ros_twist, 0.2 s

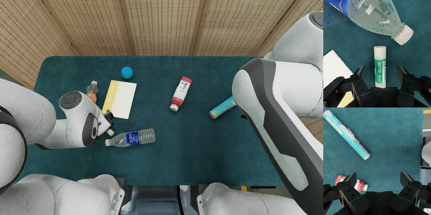R 327 -257 319, -1 2 -100, -100 4 1, 85. L 285 291 41, 1 0 -100, -76 65 -1, 62. Camera 83 -9 856, 37 4 -93, 7 -100 -1

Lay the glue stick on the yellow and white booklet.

right_twist: {linear: {x: 0.000, y: 0.000, z: 0.000}, angular: {x: 0.00, y: 0.00, z: 0.00}}
right_gripper: {position: 0.085}
left_twist: {linear: {x: -0.003, y: 0.005, z: -0.029}, angular: {x: 0.00, y: 0.00, z: 0.00}}
left_gripper: {position: 0.062}
